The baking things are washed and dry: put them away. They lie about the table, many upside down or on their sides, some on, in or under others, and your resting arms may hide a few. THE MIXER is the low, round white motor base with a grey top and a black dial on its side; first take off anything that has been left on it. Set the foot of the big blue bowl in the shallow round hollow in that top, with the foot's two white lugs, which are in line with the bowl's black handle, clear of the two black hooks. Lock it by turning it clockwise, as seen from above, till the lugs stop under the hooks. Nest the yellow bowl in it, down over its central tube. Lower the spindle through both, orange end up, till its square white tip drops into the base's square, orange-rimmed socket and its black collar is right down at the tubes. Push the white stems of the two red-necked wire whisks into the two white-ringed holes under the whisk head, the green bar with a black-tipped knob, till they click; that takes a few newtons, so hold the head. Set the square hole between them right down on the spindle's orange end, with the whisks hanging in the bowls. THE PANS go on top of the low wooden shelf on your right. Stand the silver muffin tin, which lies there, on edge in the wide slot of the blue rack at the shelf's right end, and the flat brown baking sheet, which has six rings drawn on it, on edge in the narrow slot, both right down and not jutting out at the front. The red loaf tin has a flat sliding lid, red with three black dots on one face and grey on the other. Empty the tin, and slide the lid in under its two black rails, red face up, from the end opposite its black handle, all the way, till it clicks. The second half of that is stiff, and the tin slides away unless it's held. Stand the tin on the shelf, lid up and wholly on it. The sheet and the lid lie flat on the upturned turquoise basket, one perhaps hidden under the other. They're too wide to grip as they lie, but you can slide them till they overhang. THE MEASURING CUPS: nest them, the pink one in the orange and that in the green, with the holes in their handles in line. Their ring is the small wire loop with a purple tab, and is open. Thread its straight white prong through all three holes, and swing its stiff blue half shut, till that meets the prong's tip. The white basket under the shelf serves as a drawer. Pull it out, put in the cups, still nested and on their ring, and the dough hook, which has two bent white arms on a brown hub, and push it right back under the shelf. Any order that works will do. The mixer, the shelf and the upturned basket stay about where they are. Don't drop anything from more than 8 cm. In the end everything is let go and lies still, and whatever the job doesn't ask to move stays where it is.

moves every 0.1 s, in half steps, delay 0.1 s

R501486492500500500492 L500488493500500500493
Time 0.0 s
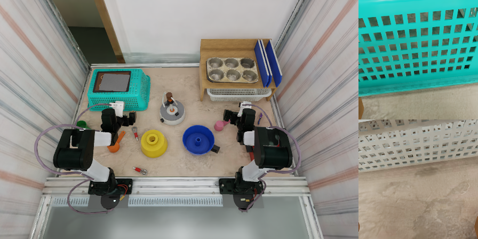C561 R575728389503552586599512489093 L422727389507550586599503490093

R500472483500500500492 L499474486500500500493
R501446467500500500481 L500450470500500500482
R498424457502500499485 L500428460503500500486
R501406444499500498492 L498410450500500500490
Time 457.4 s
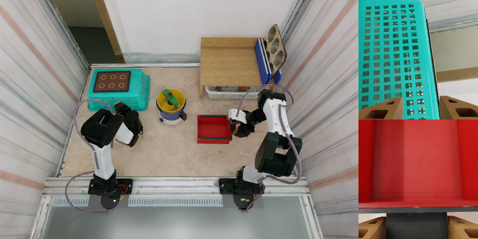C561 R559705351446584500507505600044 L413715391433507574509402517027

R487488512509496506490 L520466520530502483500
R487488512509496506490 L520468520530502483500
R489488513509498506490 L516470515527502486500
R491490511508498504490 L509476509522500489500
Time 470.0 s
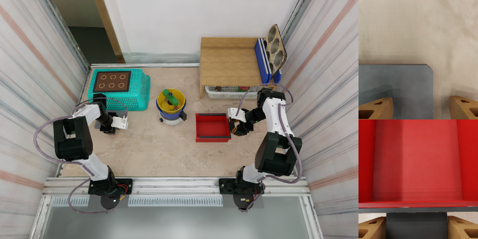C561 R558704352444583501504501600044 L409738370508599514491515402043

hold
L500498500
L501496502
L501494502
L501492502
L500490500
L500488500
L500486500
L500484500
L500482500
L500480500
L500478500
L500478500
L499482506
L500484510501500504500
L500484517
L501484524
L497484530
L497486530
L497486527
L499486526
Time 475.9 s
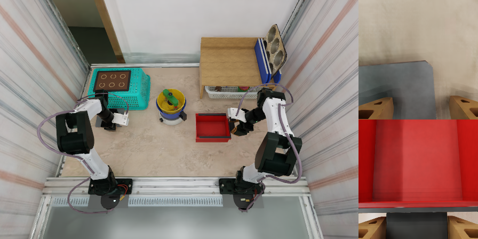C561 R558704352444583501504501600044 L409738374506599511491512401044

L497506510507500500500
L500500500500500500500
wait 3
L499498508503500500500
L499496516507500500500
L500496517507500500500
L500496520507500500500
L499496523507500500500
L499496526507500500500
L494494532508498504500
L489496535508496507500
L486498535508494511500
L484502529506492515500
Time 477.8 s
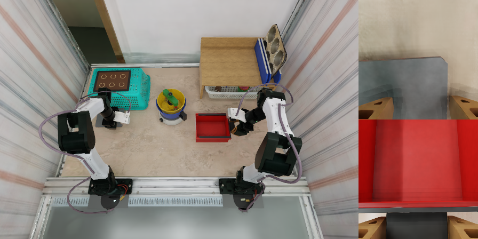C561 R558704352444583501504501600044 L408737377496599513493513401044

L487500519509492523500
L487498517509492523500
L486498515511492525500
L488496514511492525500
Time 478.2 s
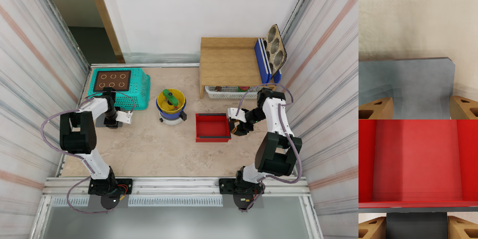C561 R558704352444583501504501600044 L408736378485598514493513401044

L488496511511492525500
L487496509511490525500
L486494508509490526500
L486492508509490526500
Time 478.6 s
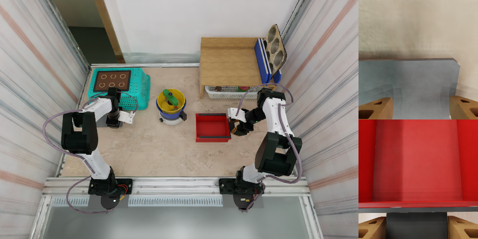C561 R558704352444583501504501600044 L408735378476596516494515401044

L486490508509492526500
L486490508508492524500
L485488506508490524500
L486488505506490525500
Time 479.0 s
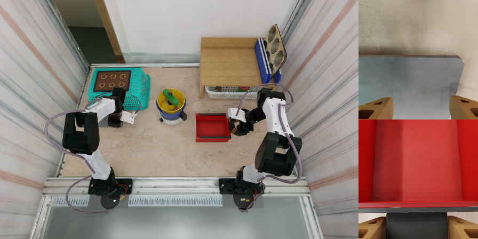C561 R558704352444583501504501600044 L408734379466592517494517402044

L486486505506490525500
L486486505504492526500
L490488510504494522500
L496490515503496518500
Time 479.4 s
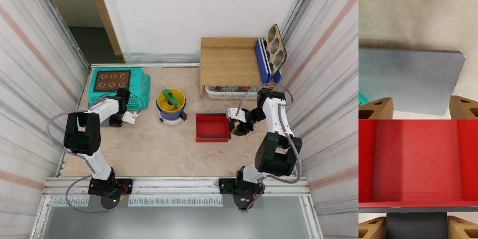C561 R558704352444583501504501600044 L408732378457588519495518402044

L501492519504498512500
L499496516503498510500
L494498512501498509500
L491500509500498507500
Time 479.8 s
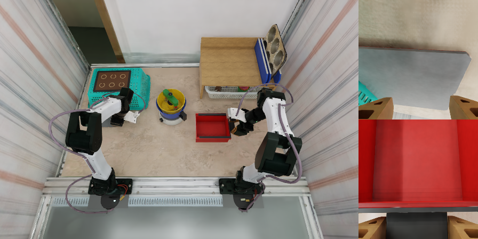C561 R558704352444583501504501600044 L409731380453586520495519402044

L491500509500498507500
L493500510502500506500
L493500510
L494500509
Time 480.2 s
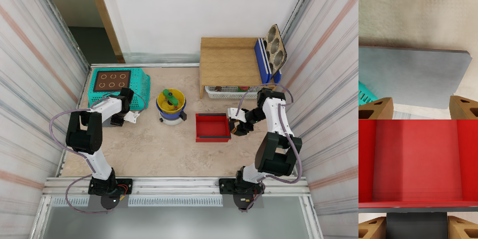C561 R558704352444583501504501600044 L409731380452586519495519402044

L496498508
L499498508
L500498507
L501500504
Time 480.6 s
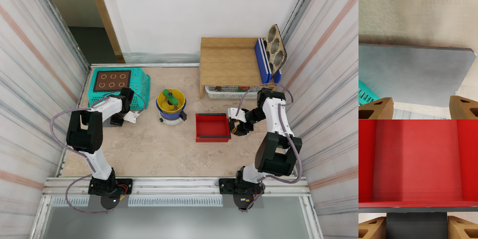C561 R558704352444583501504501600044 L408731380451585519495519402044

L501500504
L501500504
hold
hold
hold
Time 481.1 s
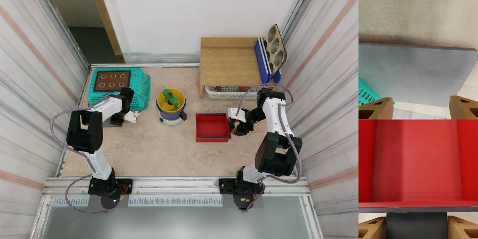C561 R558704352444583501504501600044 L408731381451585520495520402044

hold
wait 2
L509504496494500492500
L520506493490502483500
L539512489484504467500
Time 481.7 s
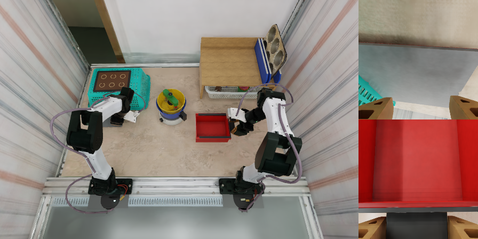C561 R558704352444583501504501600044 L409731381451585521495521402044

L555518477475506456500
L561518478472506448500
L559514482471504447500
L559508489473504446500
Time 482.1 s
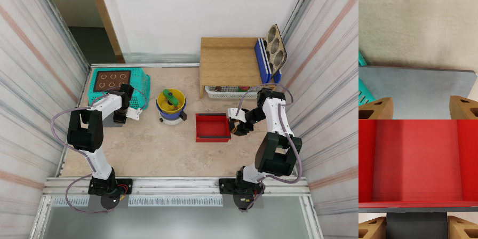C561 R558704352444583501504501600044 L416731383470594517496516401044

L560506493477504445500
L554508500481506447500
L544510503484506455500
L533510498487504465500
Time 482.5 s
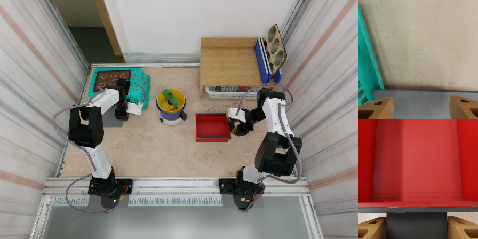C561 R558704352444583501504501600044 L421731387488598513498513401044

L527516493488504469500
L522520486488504469500
L518520487488504474500
L511518487490502480500
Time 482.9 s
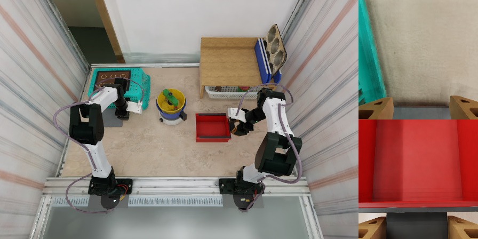C561 R558704352444583501504501600044 L423734388499599510498510401044

L511514487491500484500
L508514487491500484500
L504518485491498484500
L503518483491498487500
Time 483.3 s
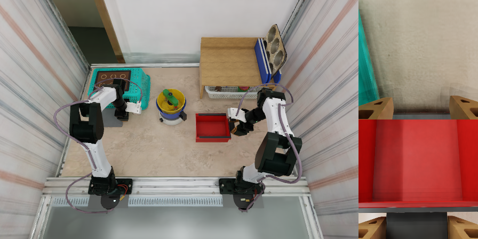C561 R558704352444583501504501600044 L422736388503600508499508400044

L507514485493498488500
L511512485493500488500
L512510486493500488500
L511510485493500490500
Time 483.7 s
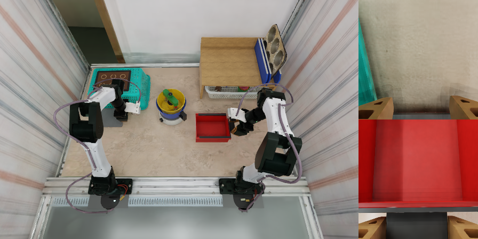C561 R558704352444583501504501600044 L422736388503600507499507400044

L511510485493500490500
L511510485493500490500
L509508486493500490500
L507508485495500494500
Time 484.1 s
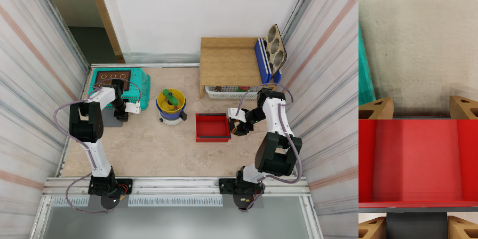C561 R558704352444583501504501600044 L422737388506600507499507400044

L505506486495500496500
L503506488
L500502493
L500502493
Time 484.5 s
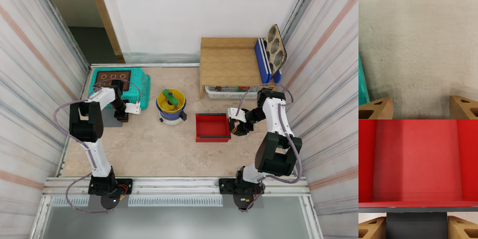C561 R558704352444583501504501600044 L423737387508600506500506400044

L500502493
L499500496
hold
hold
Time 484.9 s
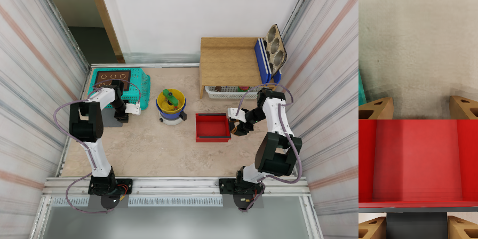C561 R558704352444583501504501600044 L423738386508600505500505400044

L490498497498502501500
L480500497500504500500
L472500498500506500500
L469500498500506500500
L463498497500506500500
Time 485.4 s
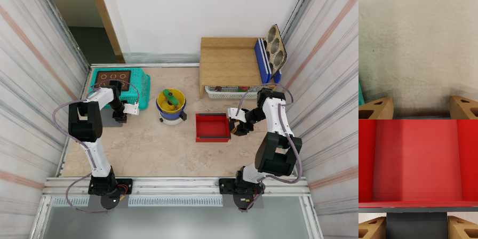C561 R558704352444583501504501600044 L419738386508600505498505400044

L458498496
L449498498
L443498497
L444498499
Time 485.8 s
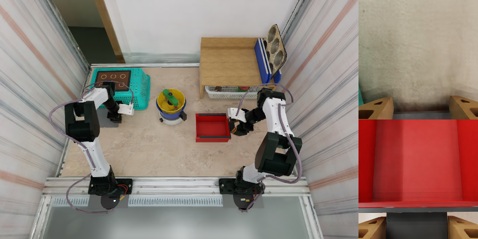C561 R558704352444583501504501600044 L413738385508600504498504400044

L446498500
L447498502
L445496503
L443494507
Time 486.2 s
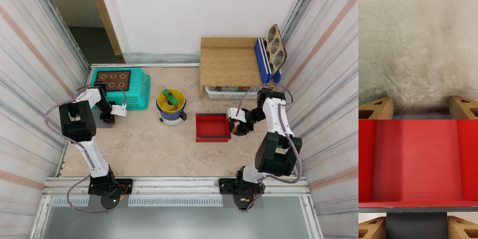C561 R558704352444583501504501600044 L404738384509600503498504400044

L440494509
L438494510
L438494510501504502500
L439494512500502503500
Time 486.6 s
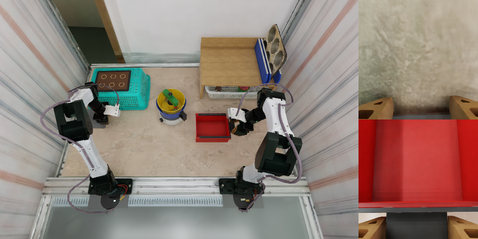C561 R558704352444583501504501600044 L396738383510599503498504400044

L447494512501500504500
L455494510
L462494508
L464494509
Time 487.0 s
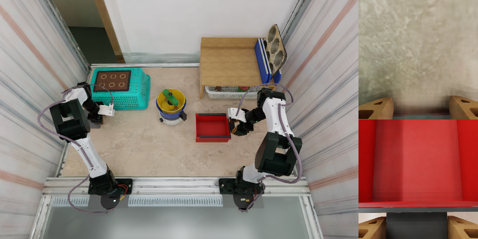C561 R558704352444583501504501600044 L389738384511599503498504400044

L467494509
L468494511501500504500
L469494512501498504500
L467494512502496506500
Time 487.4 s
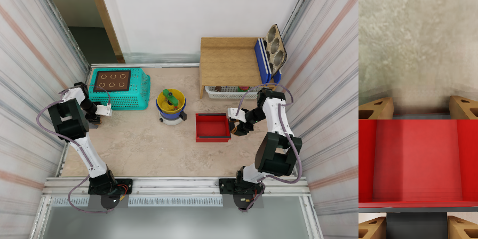C561 R558704352444583501504501600044 L386738384511599503498503400044

L471494511504498505500
L477494512502498506500
L481494511502500506500
L484494512
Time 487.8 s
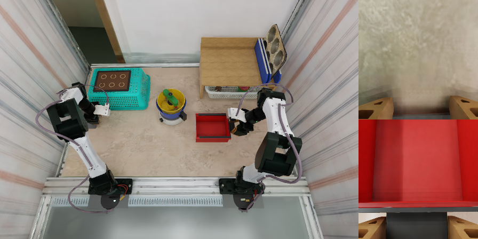C561 R558704352444583501504501600044 L384738384511599503500503400044

L484494512502500506500
L484494512502500506500
L485494511
L489496505
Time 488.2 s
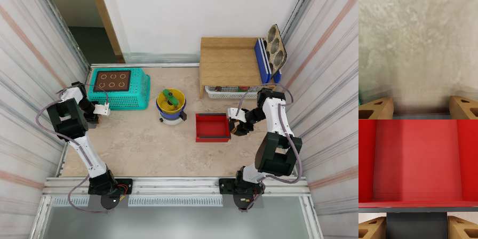C561 R558704352444583501504501600044 L383738385510599504499504400044

L494496502
hold
hold
hold
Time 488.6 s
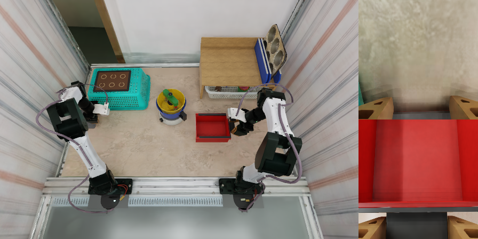C561 R558704352444583501504501600044 L382738385509600504499504400044

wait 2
L494500502
L488500501
L484500502
L484502499
L486504498
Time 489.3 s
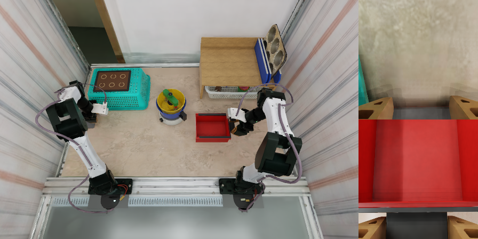C561 R558704352444583501504501600044 L380737386508600505500505400044

L486506495
L486506495
L486506495
L492506493
